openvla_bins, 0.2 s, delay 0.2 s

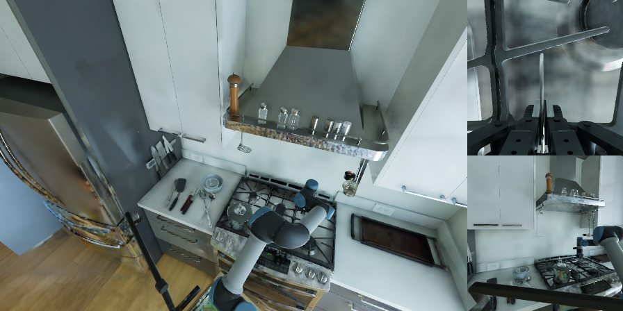R 492 404 1485, 0 79 62, 92 24 -30, 3. Camera 1365, 0 -78 -63

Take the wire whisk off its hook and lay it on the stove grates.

128 128 128 128 128 128 0
